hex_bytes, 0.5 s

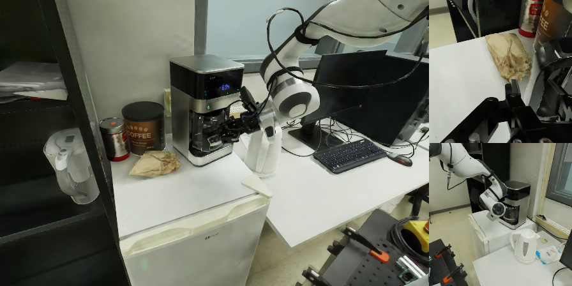R 18 374 612, -88 47 0, -1 -2 100, 35. Camera 658, 4 55 84, 100 -7 0

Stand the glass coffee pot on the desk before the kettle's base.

7FE7FC8977FC80B7FC997
